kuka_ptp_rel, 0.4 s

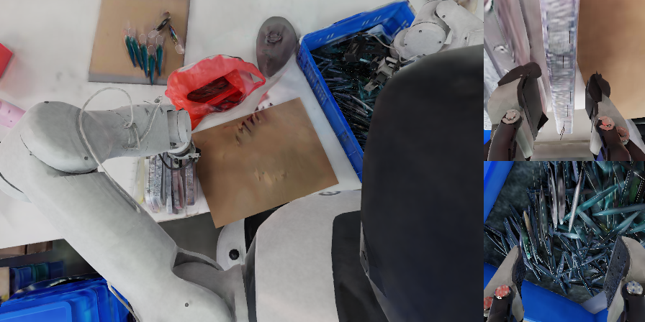R joints -4 -35 7 -85 -10 -20 83, 467 -312 187, 6 7 -100, 78 -63 0, 70. L joints -32 -59 73 -102 -57 16 -28, 333 290 83, -9 0 -100, -9 -100 0, 35. Camera 107 151 950, 22 -4 -98, -16 -99 0

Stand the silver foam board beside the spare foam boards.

R: GRIP(70.3)
L: PTP_REL {A1 -7.57, A2 3.36, A3 -0.68, A4 -4.43, A5 1.99, A6 2.81, A7 -5.53}
L: GRIP(70.4)
